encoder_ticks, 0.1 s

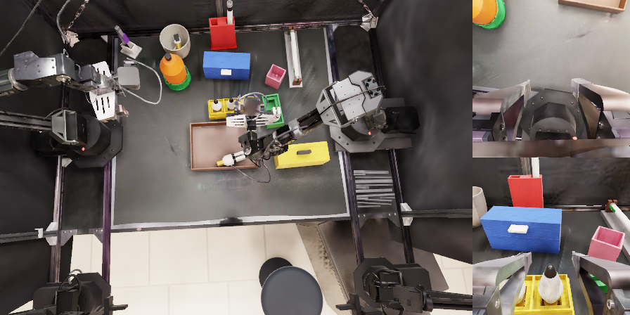R joints 17 28 17 -66 88 138, 92 -79 117, 95 1 -32, 1 -100 -1, 44. L joints 7 -39 32 2 87 -5, 33 282 253, 3 -15 -99, -99 -15 0, 47. Camera -287 -21 1020, 19 -1 -98, -6 -100 0
2244,2370,2242,1296,3051,3615,44,2123,1603,2417,2070,3033,1995,47

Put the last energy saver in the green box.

2278,2286,2307,1280,2982,3534,44,2123,1603,2417,2070,3033,1995,46
